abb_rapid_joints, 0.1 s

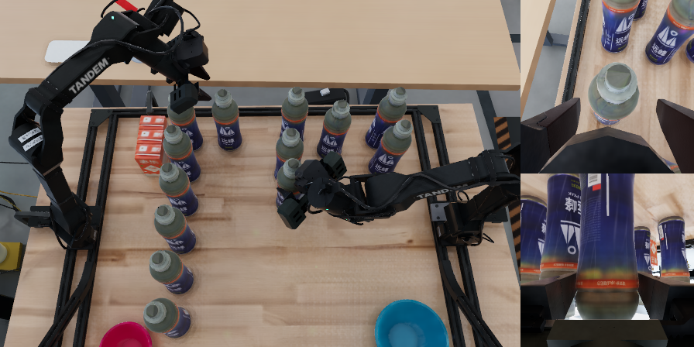R joints 2 87 55 -9 36 28, 84 -56 169, 56 62 -54, -74 67 0, 64. L joints 51 103 106 -66 25 38, 280 135 258, 4 -58 -81, -99 -10 2, 55. Camera -293 4 1018, 42 1 -91, -1 -100 -1
T_ROB_R: MoveAbsJ [2.4,87.2,54.6,-9.5,36.2,27.8], vmax, fine, tool0;
T_ROB_R: g_MoveTo 63.6;
T_ROB_L: MoveAbsJ [51.2,102.6,106.0,-66.3,25.3,38.5], vmax, fine, tool0;
T_ROB_L: g_MoveTo 54.7;

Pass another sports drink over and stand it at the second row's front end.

T_ROB_R: MoveAbsJ [2.4,86.9,53.9,-7.9,36.6,27.8], vmax, fine, tool0;
T_ROB_R: g_MoveTo 22.3;
T_ROB_L: MoveAbsJ [51.2,102.4,105.5,-66.0,25.4,38.4], vmax, fine, tool0;
T_ROB_L: g_MoveTo 53.9;
